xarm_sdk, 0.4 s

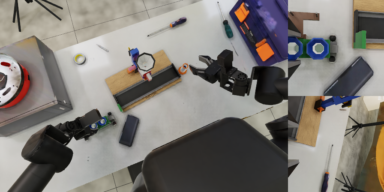R 341 -275 191, 79 32 -53, 37 -93 0, 55. L 253 271 106, 3 -25 -97, -99 -14 1, 40. Camera 158 49 893, 18 -7 -98, -36 -93 0
right.set_servo_cartesian([341.1, -275.0, 190.8, -179.7, -58.0, 21.7])
right.set_gripper_position(441)
left.set_servo_cartesian([252.9, 271.3, 106.0, 179.7, -14.7, -81.8])
left.set_gripper_position(317)

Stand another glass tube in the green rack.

right.set_servo_cartesian([340.9, -275.3, 190.6, -179.5, -58.0, 21.6])
right.set_gripper_position(446)
left.set_servo_cartesian([252.5, 270.3, 100.7, 179.5, -14.8, -81.8])
left.set_gripper_position(0)
